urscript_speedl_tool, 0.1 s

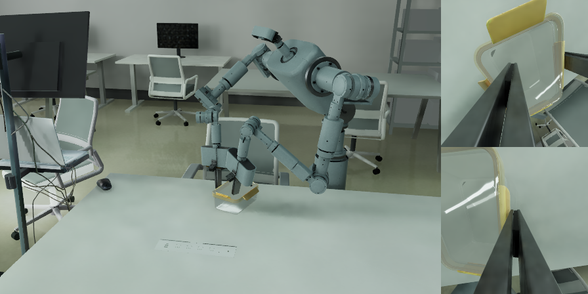R -9 809 1717, 4 99 -17, -83 13 55, 0. L 63 790 1623, -12 96 27, -53 -29 80, 0. Camera 879, 0 34 94, 100 0 0

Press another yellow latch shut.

speedl(in_tool([0.003, -0.025, -0.100, 0.00, 0.00, 0.00]), a=5) # right
rq_move(255) # right
speedl(in_tool([-0.023, 0.010, -0.101, 0.14, -0.15, -0.05]), a=5) # left
rq_move(255) # left
